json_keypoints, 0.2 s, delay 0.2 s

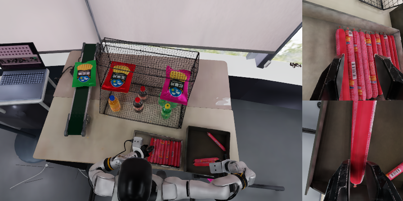R 134 -392 92, 20 22 -95, 96 14 24, 17. L 214 -36 70, 57 -56 -60, -20 -81 56, 38. Camera -10 -43 1113, 44 1 -90, 5 -100 1
{"right": {"points": [109.3, -418.4, 206.8, 116.2, -394.5, 88.0, 151.4, -389.5, 96.6]}, "left": {"points": [145.4, 31.1, 142.4, 208.2, -58.9, 85.8, 219.6, -12.3, 53.8]}}

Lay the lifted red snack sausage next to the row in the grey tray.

{"right": {"points": [125.3, -383.1, 214.6, 145.7, -355.1, 99.2, 164.0, -347.9, 106.1]}, "left": {"points": [147.9, 35.0, 143.0, 208.8, -62.3, 97.7, 223.5, -19.1, 61.9]}}
